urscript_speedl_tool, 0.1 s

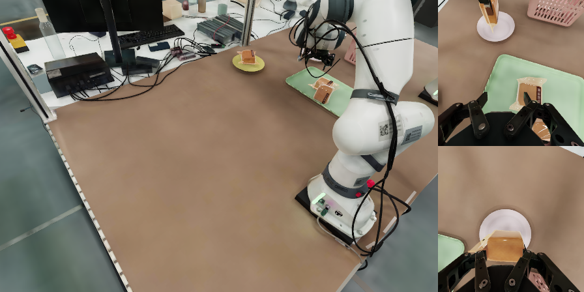R 663 669 1448, 4 100 4, 53 -5 85, 72. L 548 659 1144, 21 93 31, 85 -2 -52, 88. Camera 766, 6 76 65, 100 -8 0

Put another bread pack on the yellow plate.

speedl(in_tool([0.000, 0.000, 0.000, 0.00, 0.02, -0.04]), a=5) # right
rq_move(48) # right
speedl(in_tool([0.008, 0.099, 0.003, -0.08, -0.10, 0.12]), a=5) # left
rq_move(1) # left
